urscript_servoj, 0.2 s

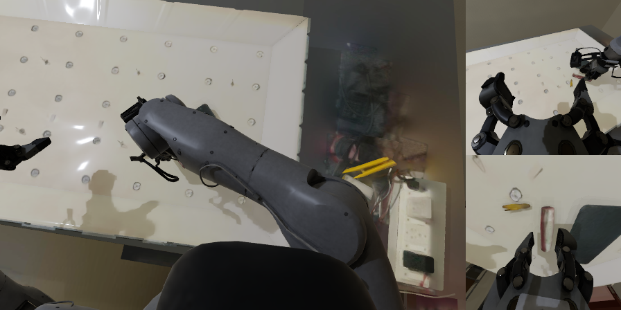R joints -151 116 153 -52 41 20 67, 390 203 142, 11 12 -99, 76 -64 0, 44. L joints 92 -55 -154 -121 0 -29 -80, 352 454 334, 89 -35 -27, -36 -93 2, 121. Camera 191 23 879, 27 4 -96, 15 -99 0
servoj([-2.6334, 2.0168, 2.6692, -0.9143, 0.7143, 0.3427, 1.1735]) # right
rq_move(162) # right
servoj([1.6028, -0.9555, -2.6932, -2.1043, 0.0064, -0.5088, -1.4013]) # left
rq_move(0) # left

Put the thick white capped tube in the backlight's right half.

rq_move(153) # right
